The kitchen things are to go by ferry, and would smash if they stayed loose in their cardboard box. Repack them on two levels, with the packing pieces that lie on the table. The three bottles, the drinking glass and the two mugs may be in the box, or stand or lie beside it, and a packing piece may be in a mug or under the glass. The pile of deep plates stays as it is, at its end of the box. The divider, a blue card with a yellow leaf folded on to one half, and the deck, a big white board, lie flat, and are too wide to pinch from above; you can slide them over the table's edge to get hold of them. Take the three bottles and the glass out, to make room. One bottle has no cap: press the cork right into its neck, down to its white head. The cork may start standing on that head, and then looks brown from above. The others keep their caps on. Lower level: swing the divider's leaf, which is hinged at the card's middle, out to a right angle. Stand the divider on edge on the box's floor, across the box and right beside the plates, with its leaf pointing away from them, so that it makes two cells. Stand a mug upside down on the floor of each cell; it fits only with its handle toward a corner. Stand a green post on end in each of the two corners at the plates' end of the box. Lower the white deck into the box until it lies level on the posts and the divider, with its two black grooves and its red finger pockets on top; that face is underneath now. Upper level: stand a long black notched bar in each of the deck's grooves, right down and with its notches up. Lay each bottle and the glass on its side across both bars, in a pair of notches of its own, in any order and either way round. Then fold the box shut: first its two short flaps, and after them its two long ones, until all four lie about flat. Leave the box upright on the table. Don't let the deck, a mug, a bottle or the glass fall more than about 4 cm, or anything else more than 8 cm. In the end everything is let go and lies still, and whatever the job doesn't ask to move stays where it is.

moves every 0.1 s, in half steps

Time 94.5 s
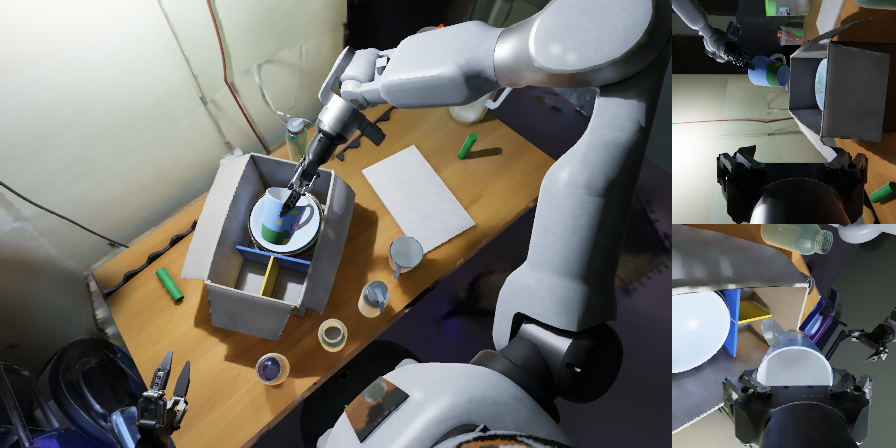C567 R469666322444556438506429430089e573569330 L432668256511517598493598484089e461625103

R510488478465514511490 L509500513486520522500
R511488476463512510490 L511498516488520523500
R511488476462512511490 L513496518489520521500
R511490476465512511490 L521490523490524520500e440476523
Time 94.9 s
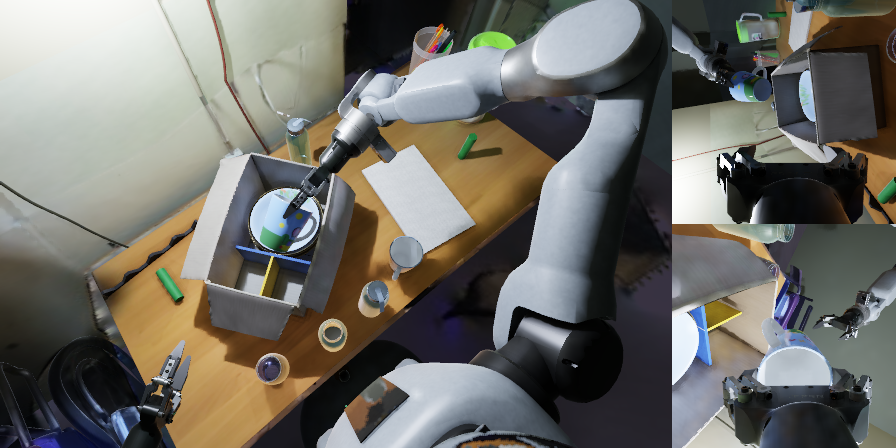C567 R471664318435534432506414450089e579577334 L435668259522528593475594478089e451623106

R511488476465512511490 L522486528490524520500e430472529
R511484476464512512490 L534484536490526515500
R511486476464512512490 L542480541492528512500
R510486478467512510490 L545476545496526510500
